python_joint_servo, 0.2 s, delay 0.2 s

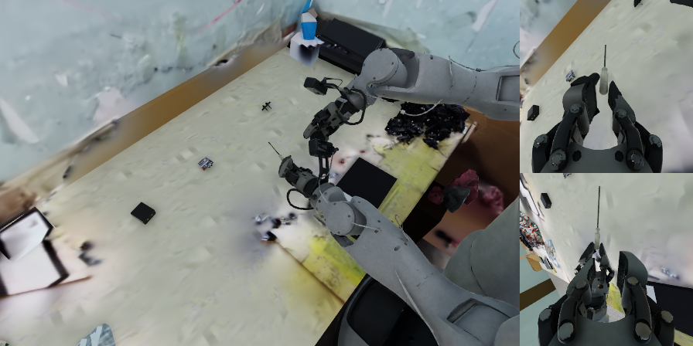R joints -50 -63 49 -91 3 48 40, 493 -39 141, 39 55 -74, -26 -70 -66, 29. L joints 86 -97 -72 -79 133 2 -2, 502 45 83, 93 -26 -25, -36 -74 -57, 10. Camera 221 476 754, 39 -43 -81, -75 -66 0
right.servo_j([-0.875, -1.107, 0.849, -1.596, 0.044, 0.835, 0.700])
right.gripper.move(0.029)
left.servo_j([1.493, -1.700, -1.259, -1.380, 2.329, 0.032, -0.038])
left.gripper.move(0.010)

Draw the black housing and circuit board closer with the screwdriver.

right.servo_j([-0.896, -1.006, 0.740, -1.754, -0.108, 0.810, 0.628])
right.gripper.move(0.030)
left.servo_j([1.379, -1.706, -1.364, -1.445, 2.112, -0.190, -0.297])
left.gripper.move(0.000)
